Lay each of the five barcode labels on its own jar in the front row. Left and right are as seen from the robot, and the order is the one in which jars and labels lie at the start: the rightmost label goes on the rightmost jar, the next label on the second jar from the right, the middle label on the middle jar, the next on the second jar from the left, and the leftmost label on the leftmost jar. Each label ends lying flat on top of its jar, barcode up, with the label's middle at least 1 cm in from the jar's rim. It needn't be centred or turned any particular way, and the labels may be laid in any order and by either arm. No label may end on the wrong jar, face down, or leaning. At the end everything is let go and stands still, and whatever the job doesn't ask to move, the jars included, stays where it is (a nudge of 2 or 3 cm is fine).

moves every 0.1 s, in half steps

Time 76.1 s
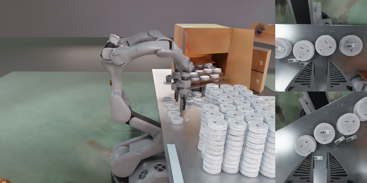C520 R581685652500600501545499589044e534565588 L577686708500600500499500600044e530553757 E500527

R524522467 L523518441
R521522469 L521518443500504502500
R513518481 L512514465
R509516482 L507514470
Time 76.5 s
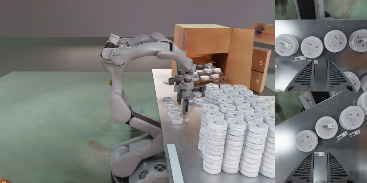C520 R585688647500600501546499589044e534568587 L581689698500600500501500600044e534557747 E500527

R511518482 L511512471500502500500
R511518482 L509510470
R509516484500498500500 L507510476
R507514488 L507508480
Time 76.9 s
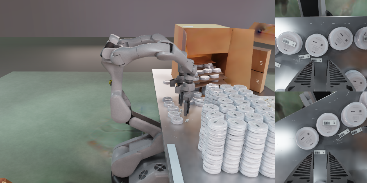C520 R587689645500600501545499589044e534569587 L584690693500600500502500600044e536560742 E500527

R507512488 L505508482
R505512488 L505506484500502500500
R505512488 L503506486
R504512490 L505506486
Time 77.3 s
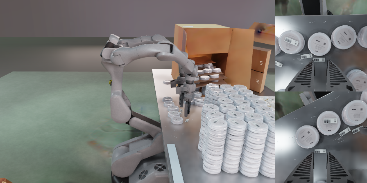C520 R588690644500600501545499589044e534570587 L585691690500600500503500600044e536561739 E500527

R504512490 L505506488
R502512490 L502504490
R502510492 L500502494
R500510494 L500502496
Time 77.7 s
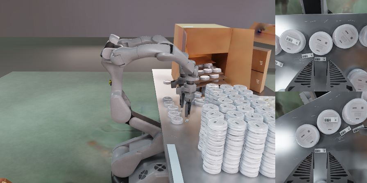C520 R589690644500600501545499589044e535571587 L585691689500600500503500600044e537562738 E500527

R500508494
R500508494
R500508494
R500506496
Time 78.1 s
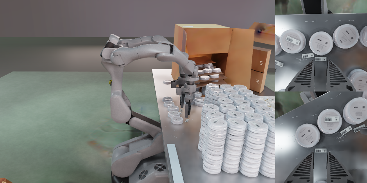C520 R589691643500600501545499589044e535571587 L585692689500600500503500600044e537562738 E500527

R500504498
hold
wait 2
R502516498 L500516500
R502528498 L502528502
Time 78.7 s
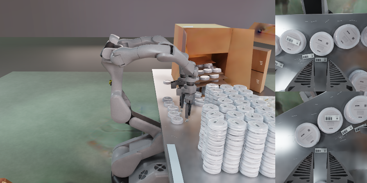C520 R589693643500600501545499589044e535572587 L585693688500600499503501600044e537563737 E500527

R500530498 L504530504
R502526498 L504526504502502500500
R502520498 L504520504
R500516500 L502518504
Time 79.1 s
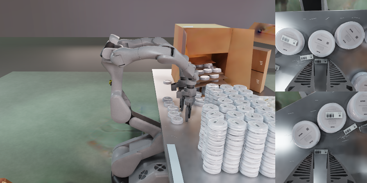C520 R590698642500600501545499589044e536575588 L585698689499600500503500600044e537566736 E500527

R500514500 L502516504
R500510500 L504512504
R500508500 L504508504
R500506500 L502508504
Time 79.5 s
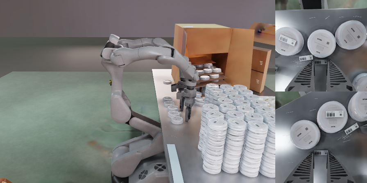C520 R590700642500600501545499589044e536576589 L585699689499600500503500600044e538567735 E500527

R500508500 L502510504
R500510500 L504512504
R500508498 L504510504
R500504498 L504506504
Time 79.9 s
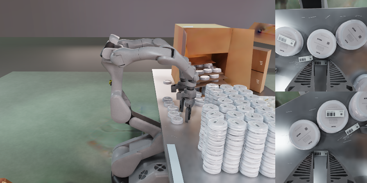C520 R590701642500600501545499590044e536576589 L585700688499600500504500600044e538568735 E500527

L504504504
L504504504
L502504504
L502504504
L502504504
L502504504
R500502498 L502504504
L502504504
R500502498498500500473 L502504504500500498473
R500502498498500500473 L502504504500500498473
R500502498498500502486 L502504506500500500487
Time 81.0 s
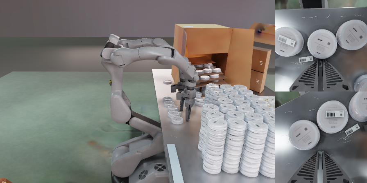C520 R590701643500600501544499590014e536576589 L585701688500600499503501600015e538568735 E500527

R502500496 L506502506
L504504504
hold
R496500502
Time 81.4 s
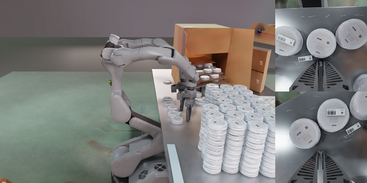C520 R590701642500600500544500590015e536577590 L586701689500600499503501600015e538568735 E500527

R496498502 L500500502
R496496504 L500498502
R496494504 L500494502
R498492504 L500494502
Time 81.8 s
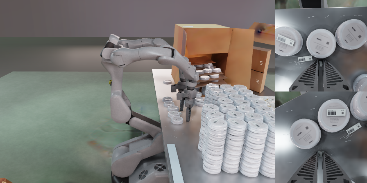C520 R590701642500600499544501590015e536576589 L585700689500600500504500600016e538568736 E500527

R498488504 L502490502
R500486504 L502490500
R502472506 L500476498
R502460506 L498464498
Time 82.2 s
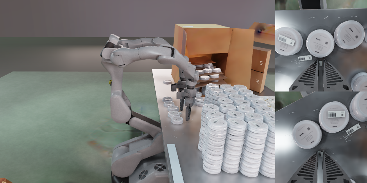C520 R589699641499600499544501590015e536575589 L585699690500600500504500600016e538567736 E500527

R504424506 L502428496
R504396508 L502400496
R508426508 L506430496
R508470506 L506472498
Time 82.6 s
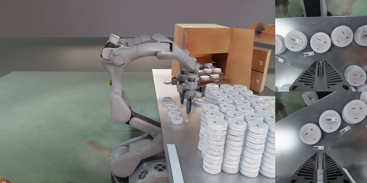C520 R590685641499600499544501590015e534568587 L586685689500600500504500600016e536559738 E500527

R500490506 L498494498
R500492506 L498496498
R500492506 L500496498
R502494506
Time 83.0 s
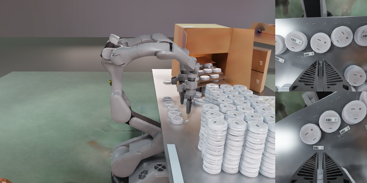C520 R590685642499600499544501590015e534568587 L586684689500600500504500600016e536558738 E500527

R502496504
R500496502
hold
hold
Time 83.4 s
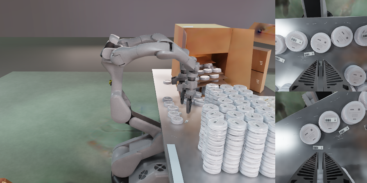C520 R590684642499600500544500590015e534568587 L586684689500600500504500600016e536558738 E500527

hold
hold
R498512496500502500529
R494522490500502498529
R496520490500500498516
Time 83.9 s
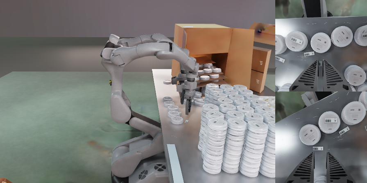C520 R589685642500600501545500589041e534568586 L586684689500600500504500600016e536558738 E500527

R499520486
R499522488
R497524488
R497522488
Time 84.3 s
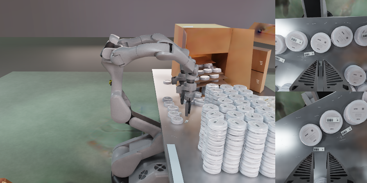C520 R588688641500600501544499590043e533569585 L586684689500600500504500600016e536558738 E500527

R499522488
R499522488
R499522488
R499518488
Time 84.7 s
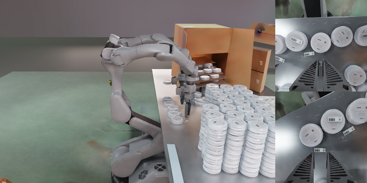C520 R588690640500600501544499590043e533570585 L586684689500600500504500600016e536558738 E500527

R500512490
R502510492
R502510492
R502508492
R504508492
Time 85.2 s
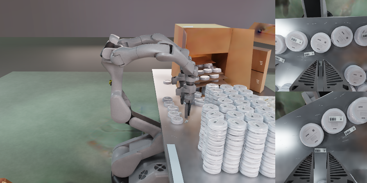C520 R588691640500600500544500590043e533570585 L586684689500600500504500600016e536558738 E500527

R502506494
R502504496
hold
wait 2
R500516498500502500500
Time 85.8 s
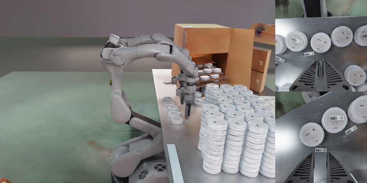C520 R588692639500600500544500590043e533571585 L586684689500600500504500600016e536558738 E500527

R500528498
R500530498
R500524500
R498518498
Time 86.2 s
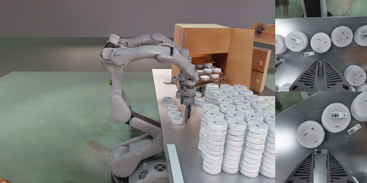C520 R588697639500600500545500589043e534573586 L586684689500600500504500600016e536558738 E500527

R498516498
R500514500
R500510500
R500506500
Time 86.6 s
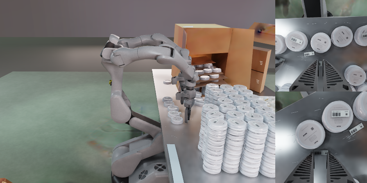C520 R588699639500600500545500589043e534575586 L586684689500600500504500600016e536558738 E500527

R500506500
R500508500
R500510500
R500506500
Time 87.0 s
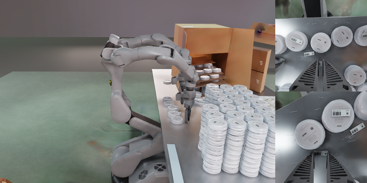C520 R588701639500600500545500589043e535575586 L586684689500600500504500600016e536558738 E500527

hold
hold
hold
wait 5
R500500500
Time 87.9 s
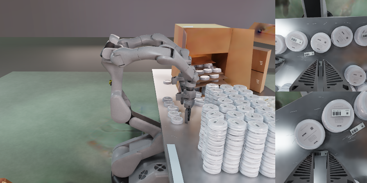C520 R588701639500600500545500589043e535575586 L586684689500600500504500600016e536558738 E500527

R500500500500502500474
R500502500500502500474
R496502498500500502487
R494500500
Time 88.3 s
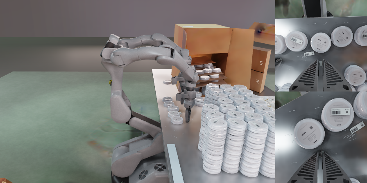C520 R589701639501600500546499589014e535575586 L586684689500600500504500600016e536558738 E500527

R496500500
hold
hold
R498498502
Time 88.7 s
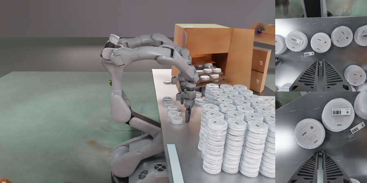C520 R589701638500600500546500589015e535575586 L586684689500600500504500600016e536558738 E500527

R498496502
R500494502
R500490502
R502488502
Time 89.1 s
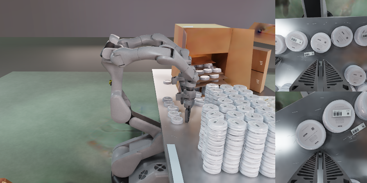C520 R588700638499600500546500589015e534575586 L586684689500600500504500600016e536558738 E500527

R504486502
R506474502
R506460504
R506426504
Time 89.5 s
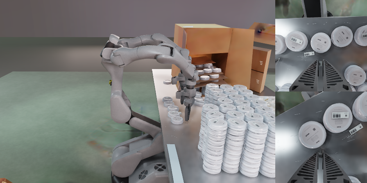C520 R587695638499600500546501589015e534573585 L586684689500600500504500600016e536558738 E500527

R508396506
R512426507
R512468505
R506490502
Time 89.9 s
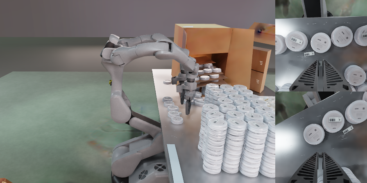C520 R588685638499600500546500589015e532567584 L586684689500600500504500600016e536558738 E500527

R504492502
R504494504
R504494504
R504496502
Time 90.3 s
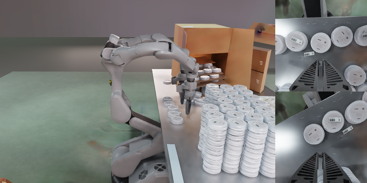C520 R588684638499600500546500589015e532567584 L586684689500600500504500600016e536558738 E500527

R504496502
R502498502
hold
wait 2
R488500501 L483500515
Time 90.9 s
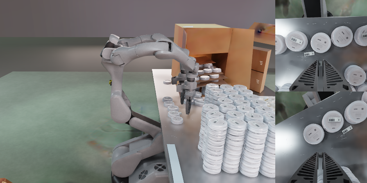C520 R588684639500600500545500589015e532567583 L585684689499600499504501600016e535558740 E500527

R476500501 L466500532500496500500
R468502498 L460500548
R464502496 L457498554500496498500
R466502496 L459498552
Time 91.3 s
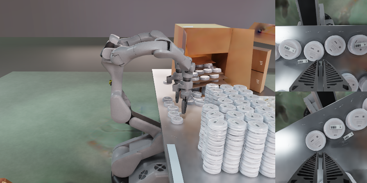C520 R580684640499600501545500589015e529565581 L576684698499600500501500600016e532553751 E500527

R468506494 L459502552500496498500
R466508494 L455506552500494498500
R466510494 L458506550
R470520495 L462516546500496500500
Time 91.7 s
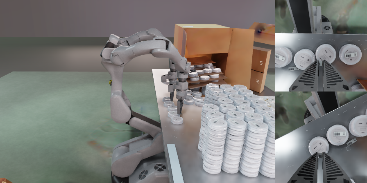C520 R572685640499600501545500589015e527563578 L566686709499600500499500600016e527550762 E500527

R474532495 L464526542500494500500
R486536495 L481532523
R494538496 L496532506
R498528494498500500539 L500522500500500500538
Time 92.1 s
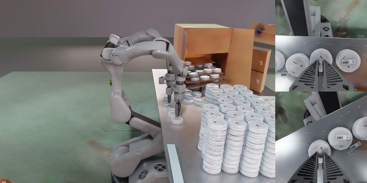C520 R570690640500600501545499589024e527565577 L563691713500600500496500600025e526552766 E500527

R500516492498500500539 L500510502500500500538
R502508492500500498521 L502504500500500498520
R502508492
R502506494
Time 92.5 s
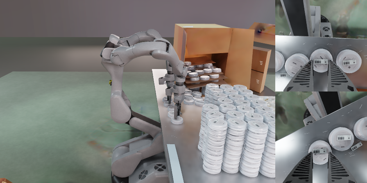C520 R569692640500600501545499589052e527565577 L563692713500600500496500600053e526552766 E500527

R504504494
R502504494
R502490496 L500492502
R500476500 L500482500
